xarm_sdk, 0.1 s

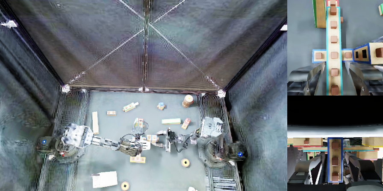R 57 -84 47, 4 97 -24, -100 5 1, 47. L 40 19 48, 44 -9 -89, -6 -100 8, 40. Camera -220 6 1246, 44 0 -90, 3 -100 2
right.set_servo_cartesian([56.6, -84.2, 47.2, 177.4, 76.0, -95.1])
right.set_gripper_position(654)
left.set_servo_cartesian([40.0, 19.1, 47.7, 175.2, -26.6, -1.2])
left.set_gripper_position(556)

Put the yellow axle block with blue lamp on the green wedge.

right.set_servo_cartesian([56.2, -84.0, 48.1, 178.0, 76.0, -94.6])
right.set_gripper_position(668)
left.set_servo_cartesian([33.6, 20.8, 61.8, 175.2, -26.5, -1.3])
left.set_gripper_position(553)
